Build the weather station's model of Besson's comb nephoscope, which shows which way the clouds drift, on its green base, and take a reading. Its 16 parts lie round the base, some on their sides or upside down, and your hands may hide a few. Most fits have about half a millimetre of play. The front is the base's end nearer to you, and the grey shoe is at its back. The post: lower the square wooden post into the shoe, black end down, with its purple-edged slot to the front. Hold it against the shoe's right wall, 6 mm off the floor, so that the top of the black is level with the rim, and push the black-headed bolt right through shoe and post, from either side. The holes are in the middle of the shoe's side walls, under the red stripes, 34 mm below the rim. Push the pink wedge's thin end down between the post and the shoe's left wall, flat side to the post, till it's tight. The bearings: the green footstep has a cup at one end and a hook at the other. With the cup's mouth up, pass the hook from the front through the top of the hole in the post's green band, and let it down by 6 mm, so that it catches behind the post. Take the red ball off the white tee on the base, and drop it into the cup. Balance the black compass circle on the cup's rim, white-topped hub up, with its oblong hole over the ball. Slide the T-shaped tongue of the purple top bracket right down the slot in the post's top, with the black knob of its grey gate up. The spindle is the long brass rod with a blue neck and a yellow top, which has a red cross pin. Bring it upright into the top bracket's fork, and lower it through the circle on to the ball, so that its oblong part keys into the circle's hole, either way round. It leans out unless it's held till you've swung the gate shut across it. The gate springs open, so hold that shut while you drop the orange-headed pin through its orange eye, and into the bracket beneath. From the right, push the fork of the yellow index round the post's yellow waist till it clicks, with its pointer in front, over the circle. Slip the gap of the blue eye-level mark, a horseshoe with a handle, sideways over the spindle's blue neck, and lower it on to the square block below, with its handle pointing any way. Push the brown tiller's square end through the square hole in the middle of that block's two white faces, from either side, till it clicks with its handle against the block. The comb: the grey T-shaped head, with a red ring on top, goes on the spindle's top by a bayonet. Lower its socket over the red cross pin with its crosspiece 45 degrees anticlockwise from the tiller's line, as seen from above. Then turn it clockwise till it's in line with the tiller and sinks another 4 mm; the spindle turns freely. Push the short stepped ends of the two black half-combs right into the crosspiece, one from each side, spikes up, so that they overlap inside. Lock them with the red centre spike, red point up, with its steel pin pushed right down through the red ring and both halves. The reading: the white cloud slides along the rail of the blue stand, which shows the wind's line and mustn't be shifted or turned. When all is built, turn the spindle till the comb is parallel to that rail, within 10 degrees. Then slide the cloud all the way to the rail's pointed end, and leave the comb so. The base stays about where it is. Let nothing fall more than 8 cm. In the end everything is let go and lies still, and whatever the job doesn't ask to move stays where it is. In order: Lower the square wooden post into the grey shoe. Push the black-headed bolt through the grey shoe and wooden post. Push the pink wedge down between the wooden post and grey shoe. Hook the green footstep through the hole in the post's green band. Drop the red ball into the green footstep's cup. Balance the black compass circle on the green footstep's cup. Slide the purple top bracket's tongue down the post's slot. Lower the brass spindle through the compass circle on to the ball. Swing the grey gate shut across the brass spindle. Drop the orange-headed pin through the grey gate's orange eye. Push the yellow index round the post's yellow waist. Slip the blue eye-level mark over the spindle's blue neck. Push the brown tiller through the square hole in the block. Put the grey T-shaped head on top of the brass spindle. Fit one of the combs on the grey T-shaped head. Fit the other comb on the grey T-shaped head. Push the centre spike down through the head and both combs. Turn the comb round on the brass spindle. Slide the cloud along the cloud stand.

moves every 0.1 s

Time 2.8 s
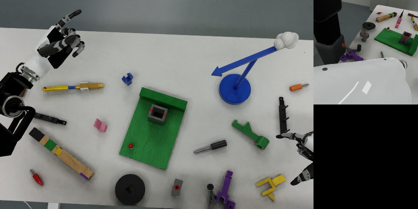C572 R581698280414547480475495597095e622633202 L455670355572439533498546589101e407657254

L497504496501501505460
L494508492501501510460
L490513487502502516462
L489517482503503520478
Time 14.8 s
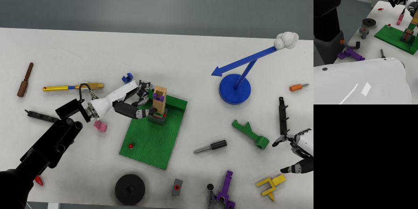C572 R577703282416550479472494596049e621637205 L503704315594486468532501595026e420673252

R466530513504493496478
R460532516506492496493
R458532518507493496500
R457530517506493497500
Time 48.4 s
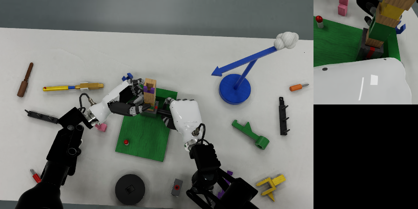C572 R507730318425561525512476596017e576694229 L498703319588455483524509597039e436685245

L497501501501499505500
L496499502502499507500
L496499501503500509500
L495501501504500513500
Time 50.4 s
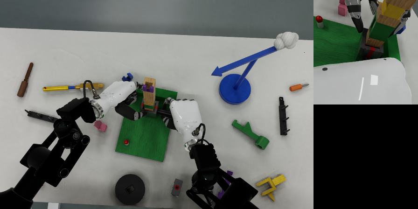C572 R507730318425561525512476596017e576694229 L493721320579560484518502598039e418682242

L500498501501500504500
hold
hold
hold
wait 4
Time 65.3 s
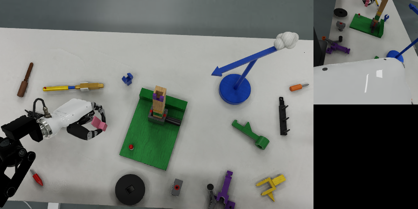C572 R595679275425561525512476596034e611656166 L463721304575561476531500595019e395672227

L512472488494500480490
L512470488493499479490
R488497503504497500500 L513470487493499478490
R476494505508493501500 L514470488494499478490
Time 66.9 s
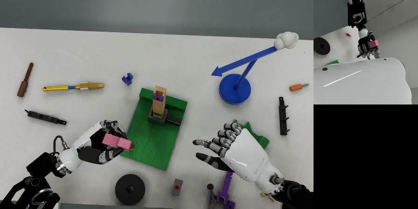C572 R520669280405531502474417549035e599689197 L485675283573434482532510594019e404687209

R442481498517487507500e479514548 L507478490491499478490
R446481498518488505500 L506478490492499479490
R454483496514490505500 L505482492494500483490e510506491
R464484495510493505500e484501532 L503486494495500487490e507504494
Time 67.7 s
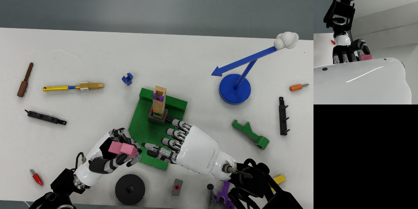C572 R497662279403524491475406522035e590693217 L488665279550414493535513593019e411691203

R499499499
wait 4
R493500498501500500500
R487501497503500500500
R487500498
R489501500e499497508
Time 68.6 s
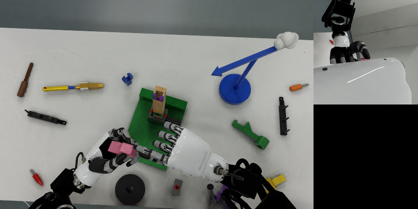C572 R493663278403524492474405520035e587694218 L488665279550414493534513593019e411691203

R490501500e502496508
R493501501
R496501500
hold
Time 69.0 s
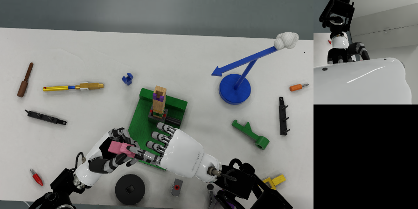C572 R490663277403524492475405520035e587693220 L488665279550414493534513593019e410691203

hold
hold
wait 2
R500500500500500500461
R500500500500500500461
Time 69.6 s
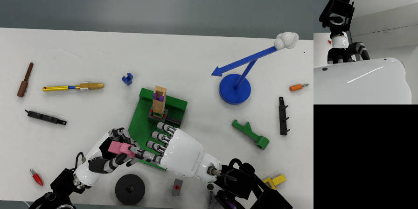C572 R490663278403524492475405520024e587693220 L488665279550414493535513593019e410691203

R500500500500500500481
R500500500500500500481
R500500500500500500481
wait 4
L500500500500500500521
L500500500500500500521
L500500500500500500512
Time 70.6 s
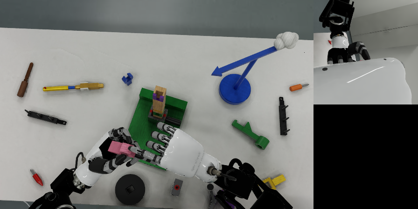C572 R490663278403524492475405520024e587693220 L488665279550414493535513593026e411691203

L500500500500500500505
hold
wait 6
L500505500500500500505
L499510499500500500505
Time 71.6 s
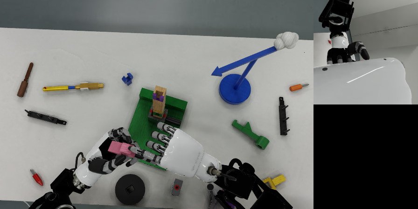C572 R490663278403524492475405520024e587693220 L487665279550414493535512593028e411691203

L499516499
L499518498
L501516494501501502500
L503514490502502505500
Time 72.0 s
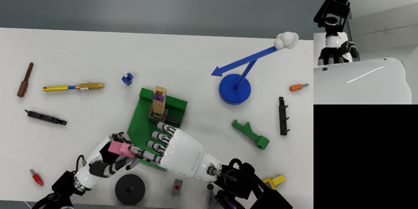C572 R490663278403524492475405520024e587693220 L487671277551414492535512593029e412691203

Re504497503 L505511483503503510500
Re504497503 L507509477505505514500
R502500502 L507510474507507518500
L506512474507507520500
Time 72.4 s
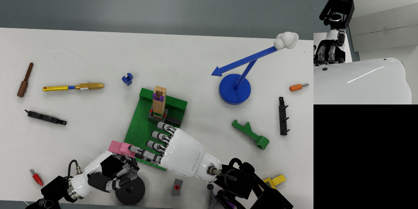C572 R490663278403524492475405520024e588693221 L489676268565426481539511591029e405687200

L502514478507506520500e481484493
L500516482507505520500e482483496
L496517488507504521500
L494518491507505522500
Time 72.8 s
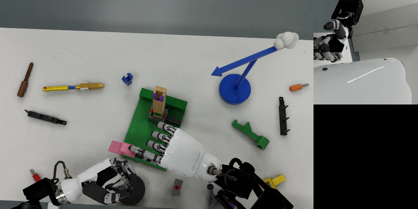C572 R490663278403524492475405520024e588692221 L489683260582451468543514589029e397680199

R497503501497500496490 L489520497507504521500
R493505503494499493490 L485520503508503521500
R490507503493497489490 L481520510507502522500
R488510505491497485490 L477520514507501522500
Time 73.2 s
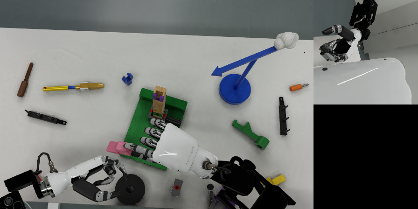C572 R486667280407535487462412530024e589689225 L481694262591487460541518589029e389670204

R488512505490498483490e508479527 L471519521507501522500
R487514505491498482490e505477529 L466518527506501522500
R490515508492498481490 L462516535505501521500
R489516506492498481490 L460514540504501520500
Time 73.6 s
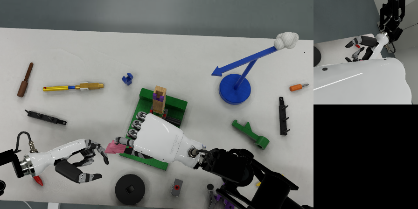C572 R481675283420555477440432542024e590682235 L467701274589518458537523590029e386664212

R490518506492498481490 L478506536503503511500
R491517505492498482490 L497499528501506502500
R493517506493499481490 L506497524499507498500
R493517505493499481490 L506497524499506498500
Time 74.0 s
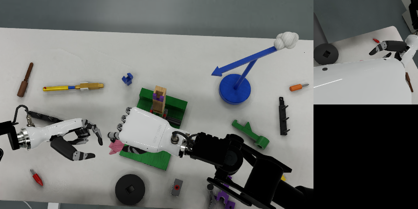C572 R479684285439572466424458549024e586674245 L464702286584522451544524587029e390665224

R493515505493499481490 L512492522501506495500e511499532
R494514505493499481490 L518487521502505492500e512497531
R494511504494499482490 L511492512501503496500
R494509504494499483490e475467521 L504498503
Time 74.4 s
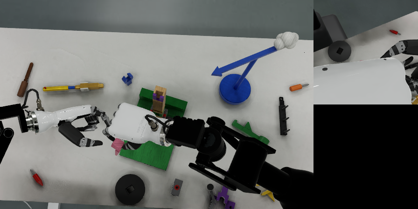C572 R477692287461580456416488552024e577666254 L469699292583517447550520584029e394665233

R495506502495499486490e480467518
R497500506498500489490
R497499502499499494490 Le498494502
R497498500 Le498494502
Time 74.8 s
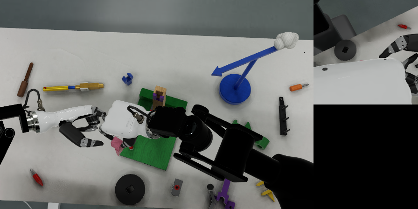C572 R476693289471583452415501552024e571657259 L470699292583517446550520584029e393665234

hold
hold
hold
hold
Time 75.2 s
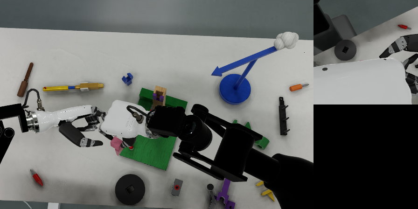C572 R476693289471583452415501552024e571657259 L469699292583517446550520584029e393664234

hold
hold
hold
hold
L506499497502500499500
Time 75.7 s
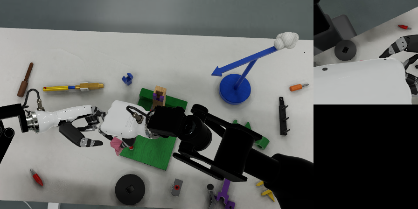C572 R476693289472583452415501552024e571657259 L470699292583517447550519584029e393664234

L511499494503499499500
L512501492
L510502493
L508502494
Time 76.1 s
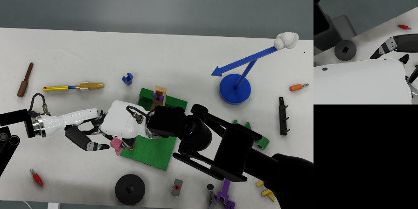C572 R476693289472583452415501552024e571657259 L474699289583518448549517585029e393665232

L508502494e499498500
L505501497e499497502
L501501498
hold
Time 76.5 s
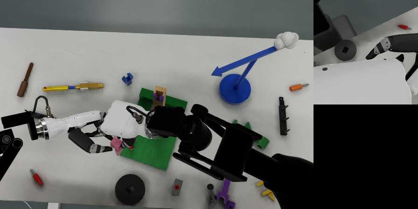C572 R476693289472583452415501552024e571657259 L475699288583518448550517585029e392664232

hold
hold
L501500500500501500467
L500500500500501500467
L500500500500500500487
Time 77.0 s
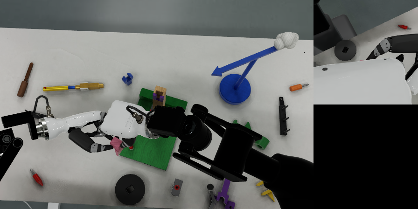C572 R476693289471583452415501552024e571657259 L475699288583518447550517585019e392664232

L500500500500500500487
L500500500500500500487
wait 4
R500500500500500500521
R500500500500500500521
R500500500500500500515
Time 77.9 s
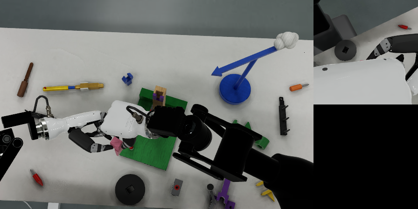C572 R476693289472583452415501552030e571657259 L475699288583518447550517585019e392664232

R500500500500500500505
hold
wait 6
R500495500
R501490501
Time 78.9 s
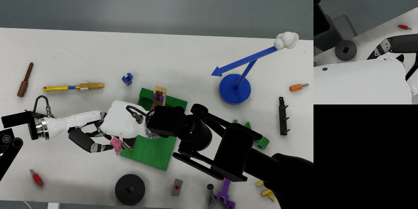C572 R476692288472583452415501552031e571656259 L475699288583518447550517585019e392664232

R501484502
R502482503e505475504
R508482502500501503500e516476501
R516477507502504505500
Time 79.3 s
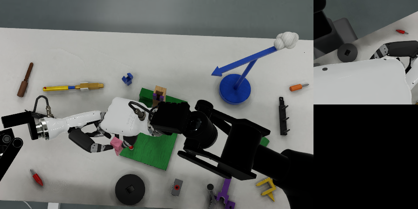C572 R477686288470582451414500552032e573650260 L475699288583518447550517585019e392664232

R532486501500505507500
R545494495499506509500
R557503491497507507500e561505470
R561508487496506504500e560499464
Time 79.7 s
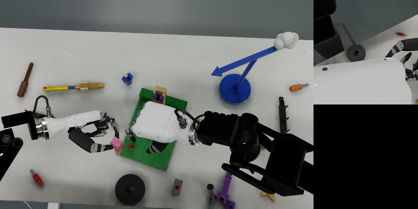C572 R495682284457577452419490557032e594651250 L475699288583518447550517585019e392664232

R563510487497505500500
R561512484497505497500
R560512482497505495500
R560511481497505494500
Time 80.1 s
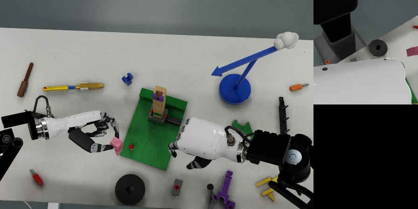C572 R518686275457576451421496561032e611648233 L475699288583518447550517585019e392664232

R561508483497505492500
R561505485497506490500
R562499489499508489500 L507504511501498499490
R563496492500509489500 L513508522503495498490
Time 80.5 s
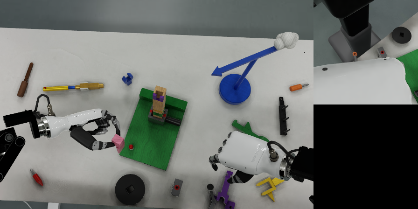C572 R539687269463579451425506566032e619639217 L476700290584518449549517586019e393665233

R563491497501511488500 L522511533505493496490
R562487500503512488500 L528515541505491495490
R559485504505512488500 L532515543506491495490
R557484508505513488500 L532515543506492496490
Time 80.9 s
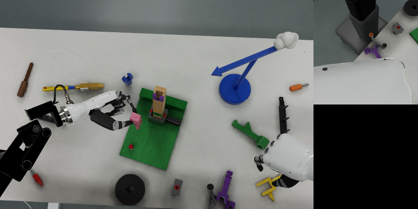C572 R566682268470587459440516578032e620626199 L488707309592516463536506593019e406674240

R546489509505512491500 L527512535505493497490
R536494509505510494500 L522509527505495497490
R520498504502506497500 L512505513503498498490
R507499501 L505501503
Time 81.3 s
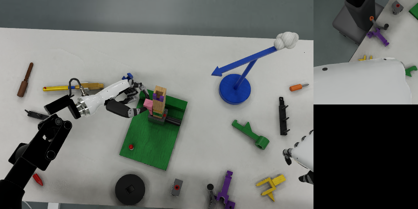C572 R577680270473590467450516585032e619622192 L495711317594515470531500595019e416677246

hold
hold
L501499500
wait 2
L502501500501500501490
L503503499502499502490
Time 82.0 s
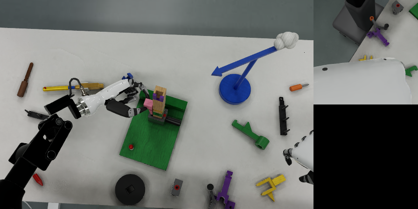C572 R578680270473590467450516585032e619622192 L495711318594516470530499595019e416677246

L502504499
L500505499
L500506500
L500506499
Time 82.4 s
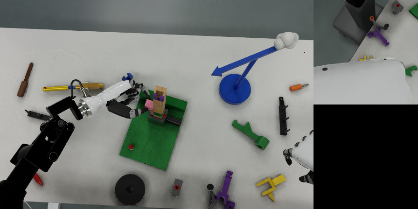C572 R578680270473590467450516585032e619622192 L496712318594517471530499595019e416678246

L500506499
L500506500
L500505500
hold
